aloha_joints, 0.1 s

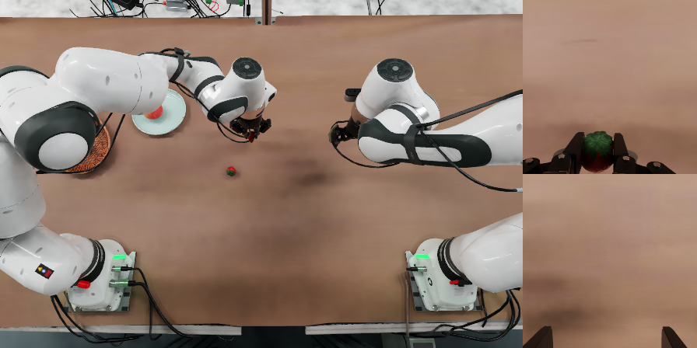R joints 26 -10 13 -148 4 140 37, 334 -250 152, 0 0 -100, 1 -100 0, 89. L joints -30 31 -20 -110 17 138 -62, 419 59 61, 2 0 -100, 2 -100 0, 28. Camera -81 16 1024, 35 1 -94, 0 -100 -1
[-0.520, 0.546, -0.344, -1.914, 0.304, 2.417, -1.086, 0.32, 0.462, -0.169, 0.222, -2.588, 0.070, 2.437, 0.640, 1.00]

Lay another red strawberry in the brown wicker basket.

[-0.429, 0.422, -0.373, -2.053, 0.229, 2.429, -1.014, 0.01, 0.462, -0.169, 0.222, -2.588, 0.070, 2.437, 0.640, 1.00]
